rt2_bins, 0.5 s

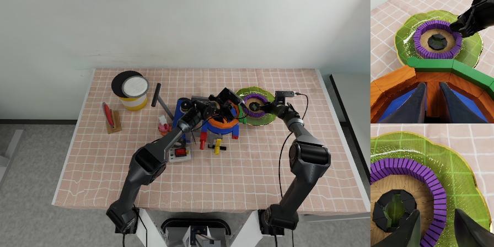R 530 -374 65, 67 -3 -74, -4 -100 0, 32. L 446 -142 191, 46 -62 -63, -79 -61 2, 12. Camera -42 36 947, 47 2 -88, 1 -100 -2

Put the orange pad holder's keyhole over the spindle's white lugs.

0 128 128 128 128 128 128 170 128 128 127 129 129 128 255
